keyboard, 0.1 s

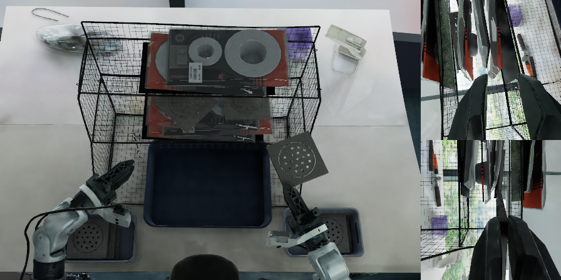R 163 874 265, -44 -8 89, 0 -100 -9, 9. L -167 889 317, 69 16 71, -17 98 -6, 26. Camera 1147, 1 92 39, 100 -1 0

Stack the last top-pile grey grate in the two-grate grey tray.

R> d5 f12 s6 k1 e1 x9 L> d9 r7 w4 e2 l1
